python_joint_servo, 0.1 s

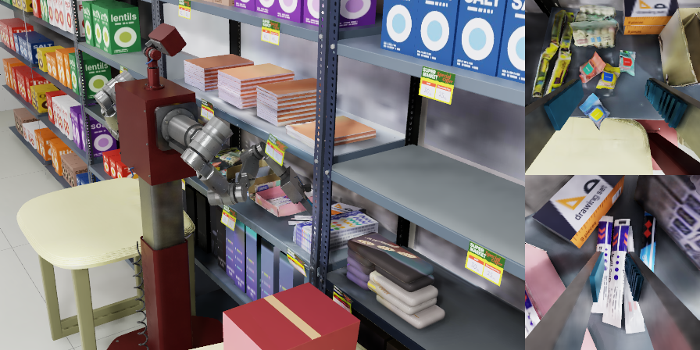R joints 133 -113 50 55 -24 -94 -103, 502 -220 48, 50 -35 -79, -57 -82 0, 24. L joints 58 52 89 121 -41 -113 158, 367 400 142, 56 1 -83, 5 -100 2, 74. Camera -848 -1966 1091, 50 78 -38, 84 -54 0
right.servo_j([2.324, -1.979, 0.872, 0.955, -0.421, -1.636, -1.802])
right.gripper.move(0.024)
left.servo_j([1.016, 0.902, 1.553, 2.114, -0.722, -1.965, 2.755])
left.gripper.move(0.074)

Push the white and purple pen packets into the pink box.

right.servo_j([2.323, -1.977, 0.873, 0.948, -0.421, -1.627, -1.799])
right.gripper.move(0.064)
